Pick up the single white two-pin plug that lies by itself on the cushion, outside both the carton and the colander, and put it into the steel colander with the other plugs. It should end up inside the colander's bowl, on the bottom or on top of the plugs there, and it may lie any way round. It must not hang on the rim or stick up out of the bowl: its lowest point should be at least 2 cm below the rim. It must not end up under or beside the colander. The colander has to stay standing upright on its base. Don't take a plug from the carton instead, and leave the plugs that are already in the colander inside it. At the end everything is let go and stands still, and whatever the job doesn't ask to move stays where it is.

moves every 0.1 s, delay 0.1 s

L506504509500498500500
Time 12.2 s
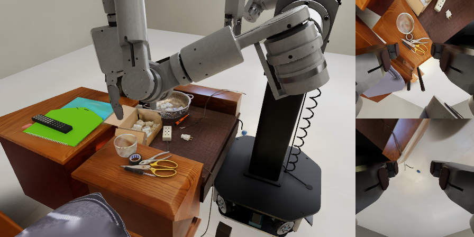C533 R579609624501600496476504597101e622557663 L464610438509600500592491537102e476568400

R497499499 L513508520499495499500
R497499499 L522514532498492499500e500501506
R498499499 L528518541498490499500e500502506
L528522539498490499500
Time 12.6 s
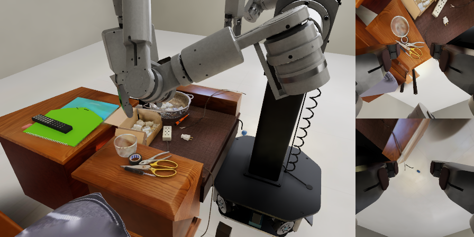C533 R579609624501600496476504597101e622557663 L471614448510600499588492547101e477570405

L529523541498490499500
L529525541497490500493
L529526541497490501494e507509523
L529528540498490501492e508509520
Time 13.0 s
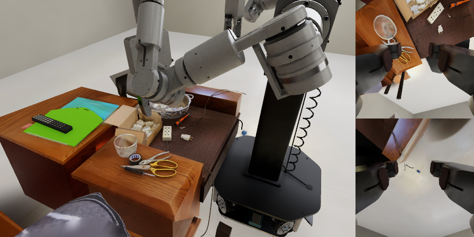C533 R579609624501600496476504597101e622557663 L483625466510599497579494561090e481575415

L527530537498490501495
L527533537498490501495
L526535536498490502494
L525537534499490502506
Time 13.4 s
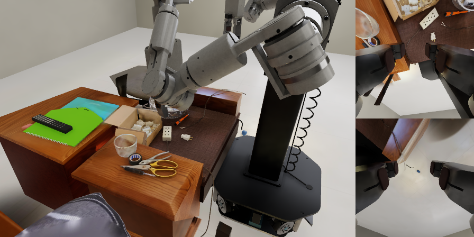C533 R579609624501600496476504597101e622557663 L494638482507600496568498574073e486581425

L524539532500490502500
L523541529500490502500
L522543527500490503500
L520546524500489503505e529532511
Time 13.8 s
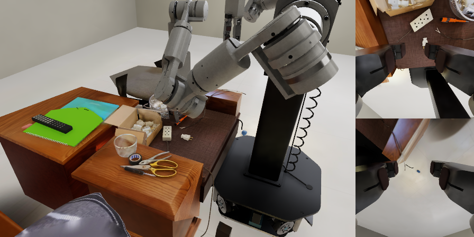C533 R579609624501600496476504597101e622557663 L503654496504600497554501584069e494591432

L519549521500489502505e532534509
L518546518501492501500
L513543514502495501500
L508533510
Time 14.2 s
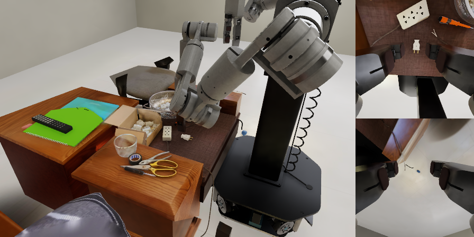C533 R579609624501600496476504597101e622557663 L510674505500600499542501591072e505602435

L506525505e522520500
L503513502500500500505e518516501
L506505501501500499506
hold
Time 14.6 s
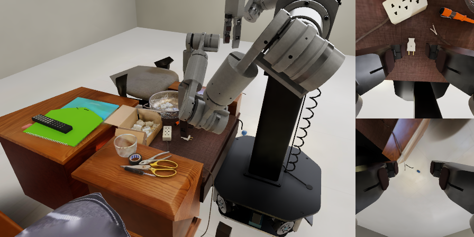C533 R579609624501600496476504597101e622557663 L513682508500600500541499591073e512608434

hold
hold
hold
L500501499500500500505
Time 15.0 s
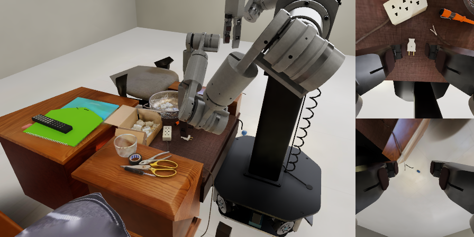C533 R579609624501600496476504597101e622557663 L513682508500600501541499591069e511609434

L499500500500500500506
L499500500
hold
hold
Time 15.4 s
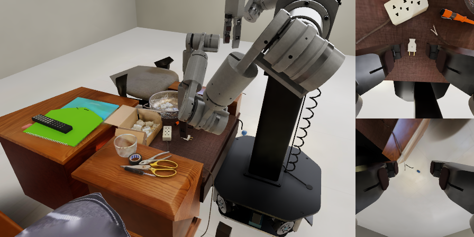C533 R579609624501600496476504597101e622557663 L513682508500600501541499591074e511609433

hold
hold
L499504497500501500506
L497508495500502500500
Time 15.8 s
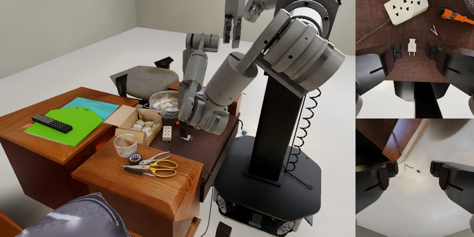C533 R579609624501600496476504597101e622557663 L512683507500600501541500591073e512609433

L496511495e509509497
L496512496499502500500e513511498
L501509498
L501505500
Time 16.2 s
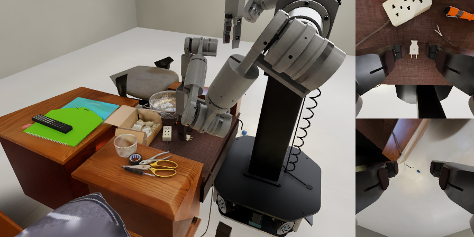C533 R579609624501600496476504597101e622557663 L511687506500600500544500590069e514612432

L500502500500500500505
L500501499500500500505e506504500
Le506504500
hold
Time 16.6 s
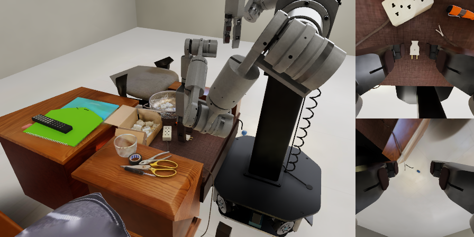C533 R579609624501600496476504597101e622557663 L511688506500600500544500590074e515613432

hold
hold
L500500500500500500487
L500501500500500500484
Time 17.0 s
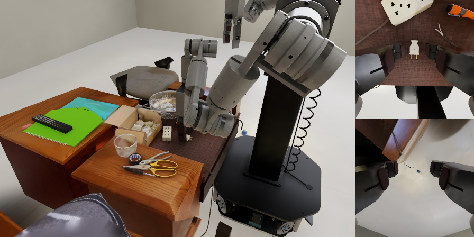C533 R579609624501600496476504597101e622557663 L511688506500600500544500590062e516613432

hold
L500501500e509506502
L500502500e511507502
L502503501
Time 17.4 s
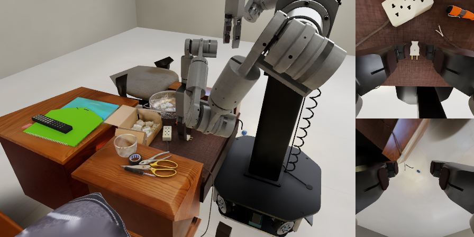C533 R579609624501600496476504597101e622557663 L511688506500600501544500590048e517614432

L501502500500500500506
L500502500500500500506
hold
L500502500
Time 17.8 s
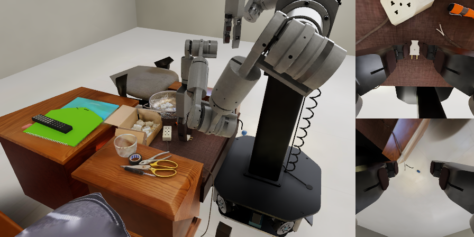C533 R579609624501600496476504597101e622557663 L511689506500600500544500590055e519615432

Le507504501
L500502500e508505501
L501502500
L501502500500500500506
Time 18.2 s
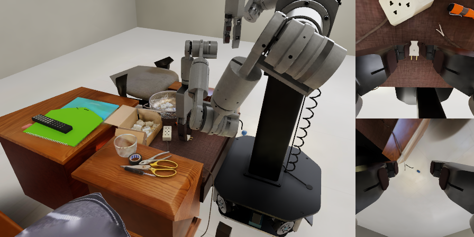C533 R579609624501600496476504597101e622557663 L511689506500600501544499590048e520615433

L500502500500500500506
L500500500
L500500500
L500500500
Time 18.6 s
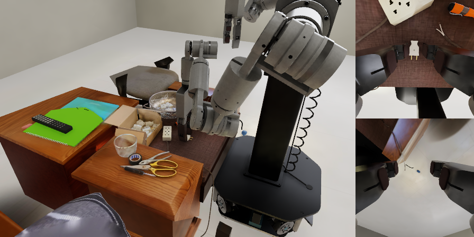C533 R579609624501600496476504597101e622557663 L511690506500600501544500590052e520616433

L500498500
L500498501
hold
L500501500500500500490
L500502499500499500491
L500502499500499500490
L500502500500500500490
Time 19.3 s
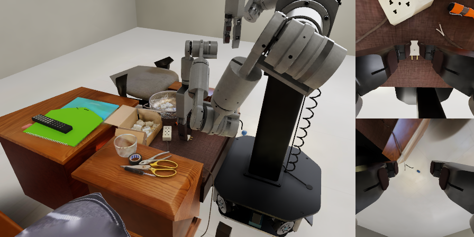C533 R579609624501600496476504597101e622557663 L511690506500600501544500590034e521616433

hold
hold
hold
hold
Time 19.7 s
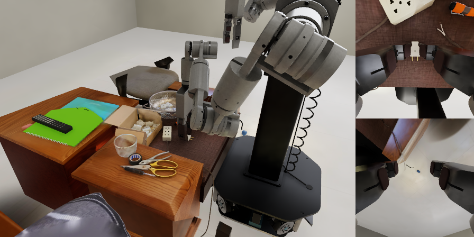C533 R579609624501600496476504597101e622557663 L511690506500600500543500590027e521616433

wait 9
L500493501
L500486502
L497470510502500501500
L494455518503500501500
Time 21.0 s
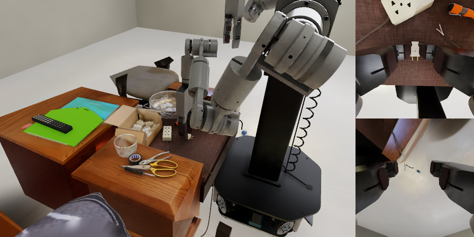C533 R579609624501600496476504597101e622557663 L511686506500600500543500590027e520614435

L493460522504500502500
L492469525505500502500
L496483515
L498495504e493495501
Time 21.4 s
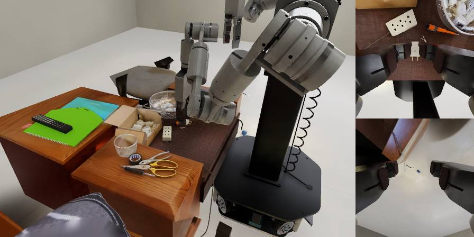C533 R579609624501600496476504597101e622557663 L508671515498600506543495590027e518608441

Le494497498
hold
hold
hold
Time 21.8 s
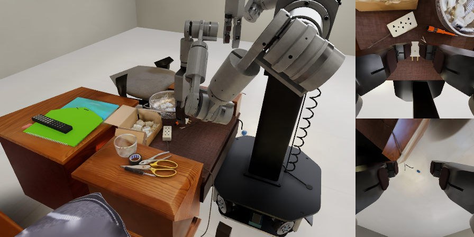C533 R579609624501600496476504597101e622557663 L508671515498600505543496590027e517607442

L497491511501500501500
L493483521503500501500
L488479535505500502500
L485478546506500503500e485472516
L484484551506500503500e483470515
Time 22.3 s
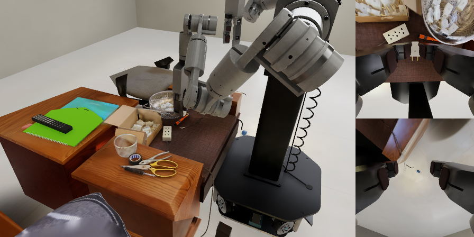C533 R579609624501600496476504597101e622557663 L505664526496599511543492590027e515601447

L481490552506500503500
L481501550506500503500
L482510550506500502500
L484523544505500502500e499488509
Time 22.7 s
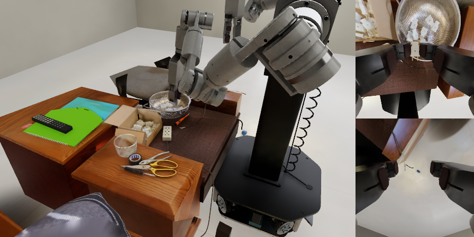C533 R579609624501600496476504597101e622557663 L497662549492598521544485589027e512592453

L486532540504500502500e501493507
L489535528
L494537515
L498525509
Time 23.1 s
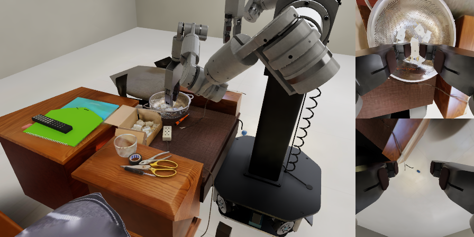C533 R579609624501600496476504597101e622557663 L492675565490596526544481588027e513589457

L499515503
L499507501
hold
hold
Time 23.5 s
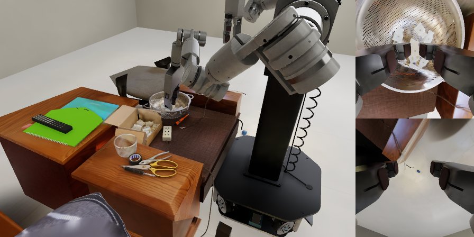C533 R579609624501600496476504597101e622557663 L491681567490596525544482588027e514588458

hold
L500500500500500501519
L500500500500500501519
L501499500500500500520
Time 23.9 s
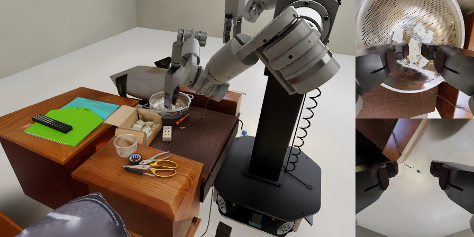C533 R579609624501600496476504597101e622557663 L491681567489596525545482588040e515589458

L500498500500500500523
L500491499500500500520
L501484498500500500521
L501469497501500500519
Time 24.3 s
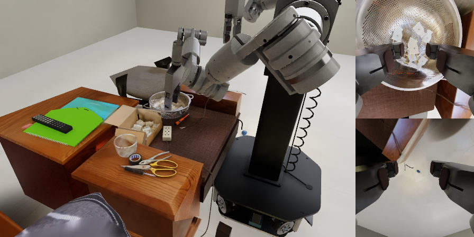C533 R579609624501600496476504597101e622557663 L492679567490596526545481587074e514588458

L502457495501500500521
L501453495500500501515
L502452495500500501514
L501462497
